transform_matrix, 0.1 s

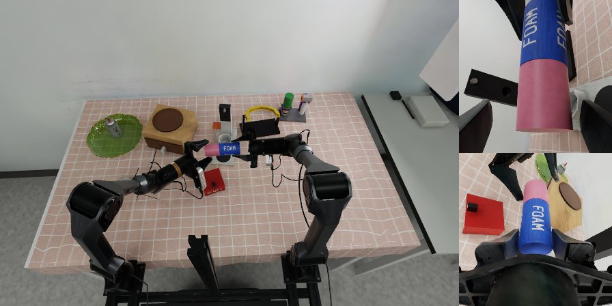R 382 -101 166, 31 82 -48, 81 4 59, 46. L 374 7 166, 63 -75 -20, -38 -9 -92, 71. Camera -158 -44 950, 55 -3 -83, -6 -100 0
right matrix: -0.499 0.810 0.307 0.382 0.565 0.036 0.824 -0.101 0.657 0.585 -0.476 0.166; gripper: 0.046
left matrix: -0.670 -0.385 0.635 0.374 -0.659 -0.087 -0.747 0.007 0.343 -0.919 -0.195 0.166; gripper: 0.071

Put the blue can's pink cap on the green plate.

right matrix: -0.500 0.810 0.307 0.382 0.565 0.036 0.824 -0.101 0.656 0.585 -0.476 0.166; gripper: 0.034
left matrix: -0.662 -0.393 0.638 0.380 -0.668 -0.077 -0.741 0.001 0.340 -0.917 -0.211 0.161; gripper: 0.072
